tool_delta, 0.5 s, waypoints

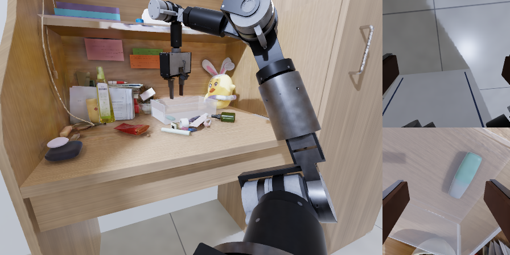R -63 101 777, -3 99 14, -57 9 -82, 55. L -355 315 -153, -3 100 -5, 28 -4 -96, 74. Base. Head -62 17. Camera 215, 0 31 95, 100 1 0

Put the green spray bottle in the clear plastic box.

R624432498495510476501 L500500500500500500500 B500500500 E501500
